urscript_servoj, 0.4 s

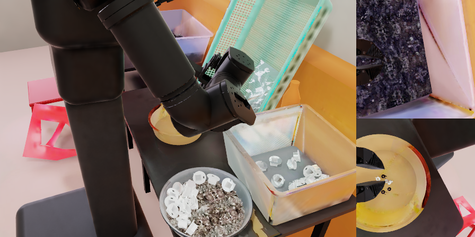R joints -30 -23 61 -90 27 -6 86, 253 15 60, -41 28 -86, 56 83 0, 22. L joints -24 55 -10 -48 8 32 -53, 436 647 81, 41 -11 -91, -27 -96 0, 12. Camera -104 -782 686, 31 75 -58, 92 -39 0
servoj([-0.5189, -0.4040, 1.0578, -1.5632, 0.4789, -0.1059, 1.5050]) # right
rq_move(195) # right
servoj([-0.4218, 0.9534, -0.1774, -0.8410, 0.1314, 0.5667, -0.9272]) # left
rq_move(223) # left

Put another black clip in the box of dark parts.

servoj([-0.5641, -0.3490, 1.1230, -1.4144, 0.4766, -0.1859, 1.4406]) # right
rq_move(202) # right
servoj([-0.4934, 0.9092, -0.2147, -0.7084, 0.0997, 0.4945, -0.9211]) # left
rq_move(179) # left
